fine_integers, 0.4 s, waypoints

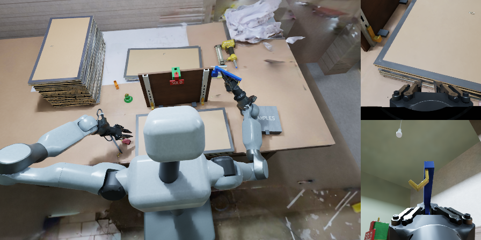R 557 -326 338, 50 59 64, 76 -65 -1, 12. L 344 226 87, 15 -60 -79, -97 -25 0, 27. Camera -193 -37 1215, 47 -3 -88, -9 -100 -1
55713,-32600,33844,-9891,-4499,-20919,1180,34434,22631,8670,20919,-16121,7204,2684

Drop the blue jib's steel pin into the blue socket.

55794,-32518,33489,-9773,-4601,-20683,0,34446,22631,8682,20919,-16122,7206,2681
